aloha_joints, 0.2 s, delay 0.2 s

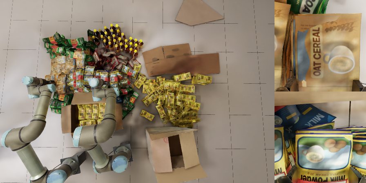R joints 85 -46 92 -146 -92 10, 718 -192 198, 16 -4 -99, 26 97 0, 77. L joints 90 -24 55 -126 -91 2, 844 382 138, 8 0 -100, 3 100 0, 81. Camera 424 -480 1550, 10 -2 -100, -21 -98 0
[1.571, -0.424, 0.961, -2.200, -1.581, 0.043, 0.92, 1.481, -0.799, 1.598, -2.541, -1.610, 0.182, 0.88]

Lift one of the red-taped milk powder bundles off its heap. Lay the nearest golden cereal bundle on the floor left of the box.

[1.571, -0.514, 0.956, -2.109, -1.581, 0.043, 0.47, 1.481, -0.905, 1.575, -2.420, -1.610, 0.182, 0.42]
